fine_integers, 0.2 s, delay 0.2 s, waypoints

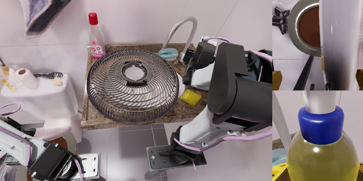R 380 -369 150, 82 -53 -24, -54 -84 0, 66. L 125 447 -156, -6 25 -97, 100 1 -6, 94. Camera -87 0 553, 58 -11 -81, -11 -99 6
37958,-36879,14999,21351,-6302,16787,6565,12452,44713,-15585,-20633,-20642,-2013,9440

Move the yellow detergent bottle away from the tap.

38226,-37132,15388,21329,-6123,16847,1622,7702,44855,-18705,-20688,-20393,-2406,9440
